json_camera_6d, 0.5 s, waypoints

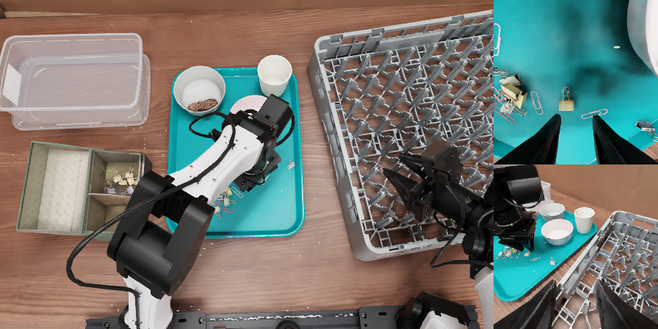R 266 3 733, -62 -52 59, 74 -64 21, 39. L 13 23 896, 3 29 96, 76 -63 17, 32. Camera 906, -1 -30 -95
{"right": {"position": [0.266, 0.003, 0.733], "rotation": [-0.268, -0.567, -0.779, 0.739, -0.640, 0.212], "gripper": 0.039}, "left": {"position": [0.013, 0.023, 0.896], "rotation": [-0.647, -0.726, 0.233, 0.762, -0.626, 0.166], "gripper": 0.032}}

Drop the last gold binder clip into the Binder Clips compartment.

{"right": {"position": [0.266, 0.003, 0.733], "rotation": [-0.268, -0.567, -0.779, 0.739, -0.640, 0.212], "gripper": 0.040}, "left": {"position": [0.005, 0.040, 0.917], "rotation": [-0.645, -0.724, 0.245, 0.764, -0.613, 0.201], "gripper": 0.031}}
